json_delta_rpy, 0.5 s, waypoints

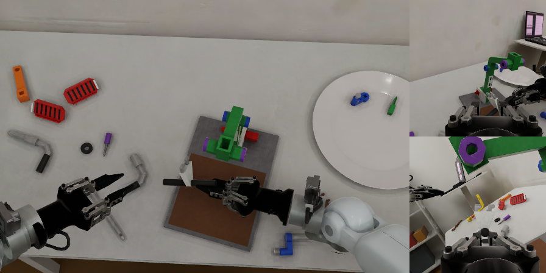R 451 33 112, 21 97 -13, 85 -24 -46, 14. L 406 175 221, 63 -68 -37, -68 -71 16, 33. Camera 113 -1 1092, 42 3 -91, 8 -100 0

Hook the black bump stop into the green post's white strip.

{"right": {"position": {"x": 24.2, "y": -36.8, "z": 3.2}, "rotation": {"roll": 11.7, "pitch": 30.6, "yaw": -6.6}, "grip": 0.00}, "left": {"position": {"x": -0.3, "y": -0.2, "z": 0.0}, "rotation": {"roll": -0.2, "pitch": 0.1, "yaw": 0.0}, "grip": 0.38}}
